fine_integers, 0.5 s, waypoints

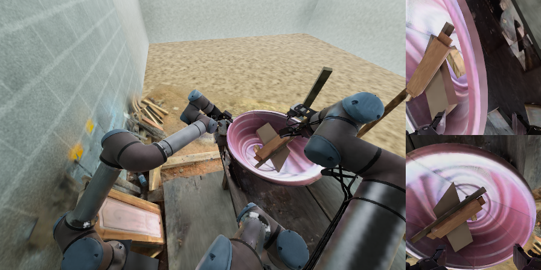R 373 -447 433, 50 -1 -87, 1 100 -1, 88. L 685 -237 214, -3 -70 -72, 34 67 -66, 88. Camera -57 -57 926, 67 -1 -74, -3 -100 -1
37273,-44683,43332,69,26210,-177,8760,68480,-23690,21396,4952,27731,-11373,8760

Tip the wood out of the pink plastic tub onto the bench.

37273,-44683,43334,69,26210,-177,8760,68339,-24266,20901,4999,27780,-11454,8760
